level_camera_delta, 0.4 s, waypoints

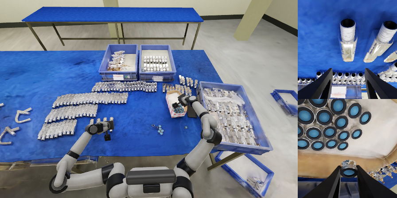R 313 898 700, 6 90 44, -53 -34 77, 23. L -308 933 489, -8 84 54, -99 1 -15, 45. Camera 1013, 1 77 63, 100 -2 0

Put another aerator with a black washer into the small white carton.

R499528506500500501477 L500500500499501500501
